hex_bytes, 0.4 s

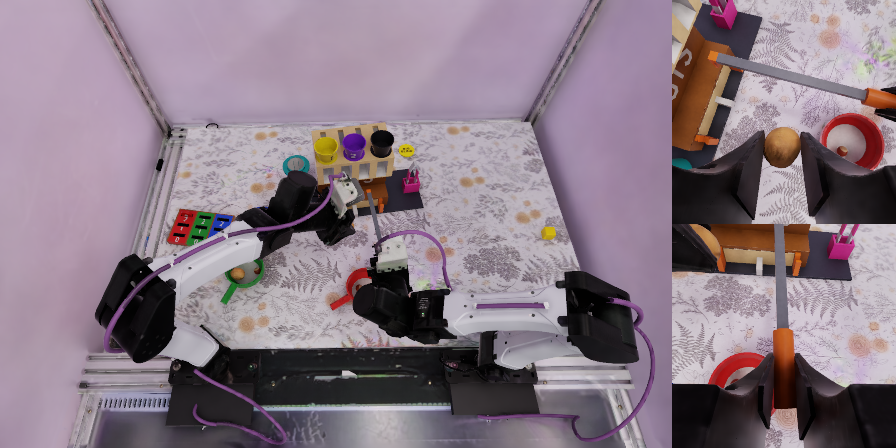R 93 821 380, -8 29 95, 99 -11 12, 17. L 12 788 463, 78 50 37, 41 3 -91, 31. Camera 967, -2 86 50, 100 2 0

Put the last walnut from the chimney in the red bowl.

78EA387F683F7D9804FFF71D9EC90675A73784FFFF
